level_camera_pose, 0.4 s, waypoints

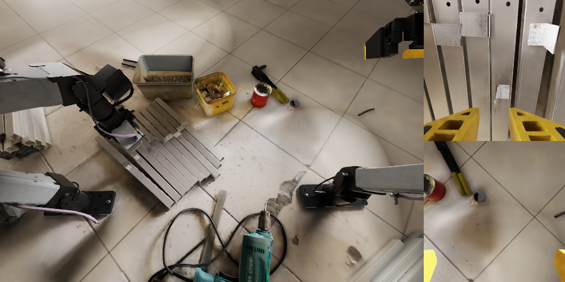R 422 248 368, -3 87 49, 100 1 5, 94. L -273 484 277, 6 100 6, -66 8 -75, 22. Camera 559, 1 88 47, 100 -1 0
R606562342497587549600501505094 L432621319506600506434508425022

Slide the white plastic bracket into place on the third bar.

L432620322505600508434509426023
